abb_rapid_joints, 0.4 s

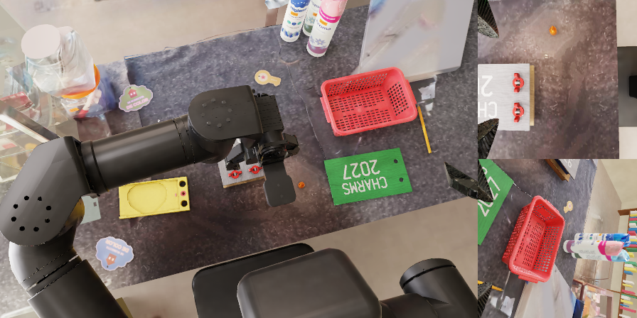R joints 22 -23 -71 -151 5 74 96, 269 -447 194, 77 30 -57, 37 -93 1, 95. L joints -110 21 -101 -107 12 -7 -80, 350 -42 136, -1 -2 -100, 1 100 -2, 95. Camera 166 54 931, 25 -6 -97, -25 -97 0
T_ROB_R: MoveAbsJ [21.6,-23.3,-71.4,-150.9,4.9,73.8,96.0], vmax, fine, tool0;
T_ROB_R: g_MoveTo 94.6;
T_ROB_L: MoveAbsJ [-110.4,21.3,-101.2,-106.9,11.7,-7.2,-80.1], vmax, fine, tool0;
T_ROB_L: g_MoveTo 94.6;

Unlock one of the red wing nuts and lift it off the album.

T_ROB_L: MoveAbsJ [-111.6,21.6,-102.7,-107.1,11.7,-7.2,-79.7], vmax, fine, tool0;
